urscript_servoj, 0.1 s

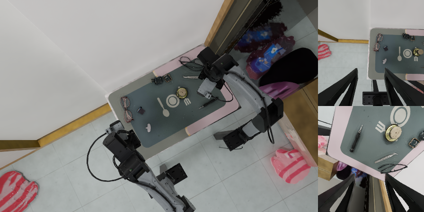R joints 9 99 89 -81 0 -112, 308 -183 148, -1 0 -100, 86 51 -1, 65. L joints 13 72 82 -73 6 11, 275 278 251, 47 0 -88, 2 -100 1, 58. Camera 193 158 1288, 11 -7 -99, -50 -86 0
servoj([0.1552, 1.7253, 1.5565, -1.4058, 0.0056, -1.9494]) # right
rq_move(85) # right
servoj([0.2341, 1.2506, 1.4270, -1.2685, 0.1110, 0.1879]) # left
rq_move(104) # left

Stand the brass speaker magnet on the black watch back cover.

halt
